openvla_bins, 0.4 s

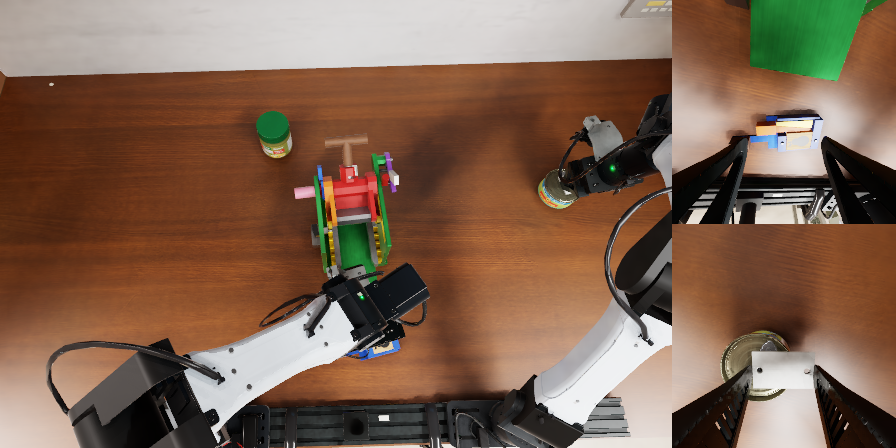R 484 -85 818, -4 12 99, 98 -20 7, 62. L 50 183 714, 12 32 94, 95 -30 -2, 73. Camera 785, -1 -36 -93

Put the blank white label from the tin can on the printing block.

128 128 128 128 128 128 148 128 128 128 128 128 128 191
